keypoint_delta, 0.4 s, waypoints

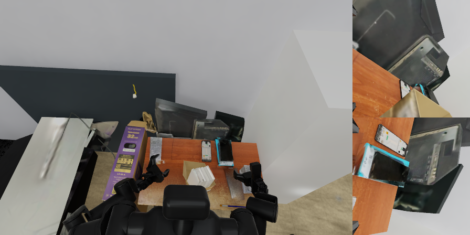R 388 1113 427, -13 56 82, 98 -6 20, 107. L -59 1177 494, 61 20 77, 52 63 -58, 107. Camera 1310, 1 82 57, 100 -1 0

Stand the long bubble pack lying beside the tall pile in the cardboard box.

L502528489451472577355579498
